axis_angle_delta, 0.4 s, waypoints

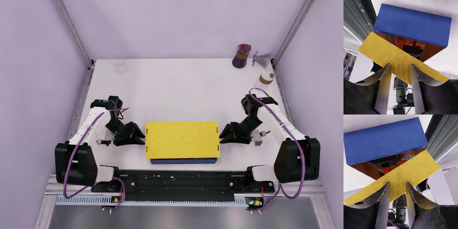R 167 -181 125, -22 44 -87, -97 -1 24, 23. L 164 178 129, -20 -44 -88, 97 4 -24, 30. Camera -179 25 966, 49 2 -87, 1 -100 -2

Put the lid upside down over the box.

right position: -1.7 1.5 1.5; rotation: 0.61 0.77 -0.17 8.9; gripper: 2.3
left position: -1.8 -1.5 1.0; rotation: -0.63 0.77 0.10 8.8; gripper: 3.0
